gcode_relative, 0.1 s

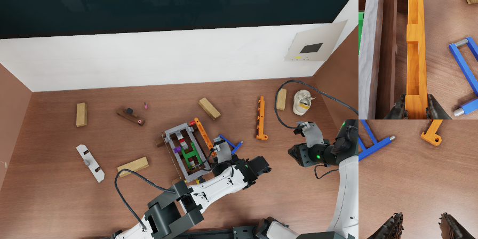R 256 -378 222, 41 8 -91, 18 -98 0, 32. L 292 -120 99, 66 20 -72, 32 -95 2, 14. Camera 57 43 865, 48 -3 -88, -7 -100 -1

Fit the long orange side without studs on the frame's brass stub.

T1 G91 G1 X0.0 Y0.0 Z0.0 A0.0 B0.0 C0.0 S32.2
T2 G91 G1 X0.2 Y0.0 Z0.3 A0.0 B0.0 C0.0 S0.0
